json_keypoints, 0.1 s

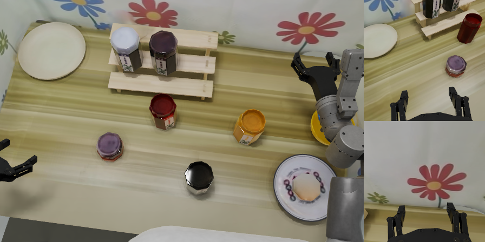R 571 -223 214, 96 14 -26, 14 -99 -1, 72. L 255 432 191, 75 -31 -59, -38 -93 1, 72. Camera 125 44 892, 34 4 -94, 12 -99 0
{"right": {"points": [456.0, -239.7, 245.2, 564.0, -177.1, 214.5, 577.2, -268.5, 213.3]}, "left": {"points": [165.1, 469.0, 262.4, 237.2, 389.4, 191.6, 272.0, 475.0, 191.1]}}

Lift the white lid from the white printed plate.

{"right": {"points": [451.1, -240.6, 241.5, 559.4, -179.0, 209.7, 571.7, -270.5, 208.5]}}
